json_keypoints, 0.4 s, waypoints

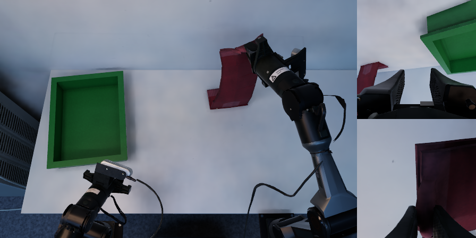R 444 -154 430, 86 31 -41, -32 -31 -90, 12. L 184 229 177, 67 -24 -70, 35 94 0, 33. Camera 7 42 1063, 36 -1 -93, -2 -100 0
{"right": {"points": [341.6, -191.2, 479.9, 449.5, -149.1, 444.6, 439.4, -159.0, 416.2]}, "left": {"points": [104.0, 258.7, 261.2, 193.6, 254.4, 177.1, 175.1, 204.3, 176.9]}}

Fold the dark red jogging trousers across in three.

{"right": {"points": [249.3, -220.1, 401.7, 352.0, -181.4, 352.0, 343.7, -187.0, 334.7]}, "left": {"points": [104.1, 258.6, 261.2, 193.8, 254.6, 177.1, 175.0, 203.7, 177.0]}}
